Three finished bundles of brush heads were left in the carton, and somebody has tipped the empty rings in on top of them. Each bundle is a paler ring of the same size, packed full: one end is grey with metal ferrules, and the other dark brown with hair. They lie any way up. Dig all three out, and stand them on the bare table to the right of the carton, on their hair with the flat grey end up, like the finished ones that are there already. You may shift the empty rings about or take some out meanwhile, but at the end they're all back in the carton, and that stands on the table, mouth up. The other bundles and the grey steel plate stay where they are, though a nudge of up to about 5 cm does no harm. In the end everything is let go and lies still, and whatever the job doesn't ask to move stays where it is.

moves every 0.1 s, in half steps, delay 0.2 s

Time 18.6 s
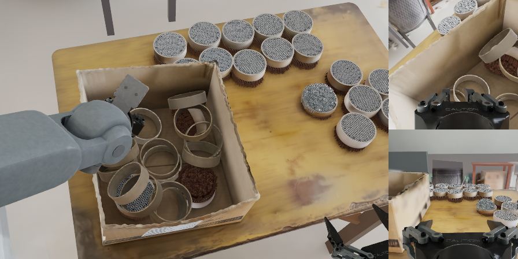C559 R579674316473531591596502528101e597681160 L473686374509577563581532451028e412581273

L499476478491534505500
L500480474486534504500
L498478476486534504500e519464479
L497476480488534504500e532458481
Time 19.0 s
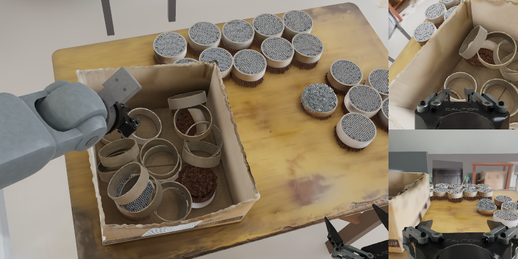C559 R579674316473531591596502528101e597681160 L476682368523582552564528428028e412573267

L495480479489534508500
L495482479487532508500
L499482478487532508500
L497480480489534508500e531486503
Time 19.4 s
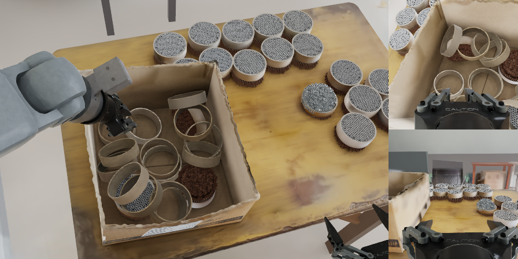C559 R579674316473531591596502528101e597681160 L477678362532588536541521412028e416568265

L497484480487534508500e533490507
L493486483487532510500
L495488482490532512500
L495490481488532512500
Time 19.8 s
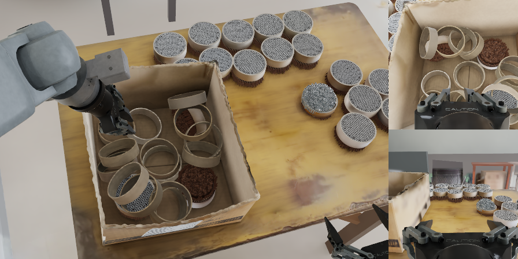C559 R579674316473531591596502528101e597681160 L477675356534592519516514402028e421567266

L499494480488532512500
L495496482488532512500e520518523
L497498480488534514500e518522526
L502500484490534512500
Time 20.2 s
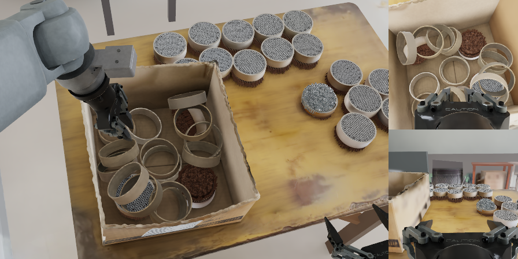C559 R579674316473531591596502528101e597681160 L476675350527596502490504401028e427568270

L506508485492528511500
L502514488493522509500
L502514488493518507500
L501508494495510505500
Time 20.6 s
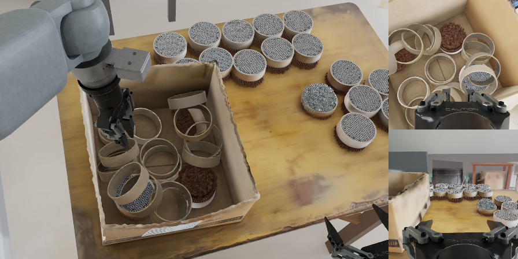C559 R579674316473531591596502528101e597681160 L477677346519598490469496405028e431572274

L502508500e487516508
L502510500e479516505
L504512497500498498500
L504512497
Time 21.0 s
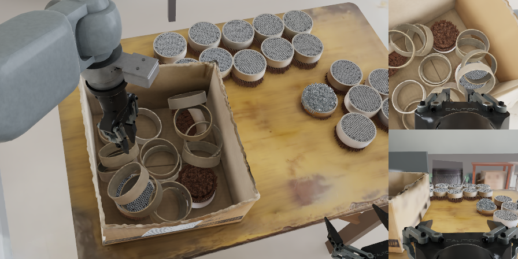C559 R579674316473531591596502528101e597681160 L477679346516598487465493407028e432575276

L502512498
L502506498
hold
Le492504499
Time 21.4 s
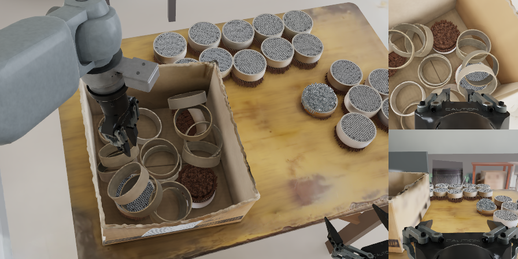C559 R579674316473531591596502528101e597681160 L477681345516598487465494406028e431576277

Le492504499
hold
hold
hold
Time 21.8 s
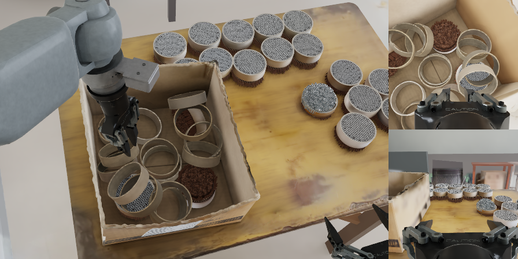C559 R579674316473531591596502528101e597681160 L477681345516598488465494406028e430576277

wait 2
L499506496
L499514494
L501530492
L501538490
L499530490
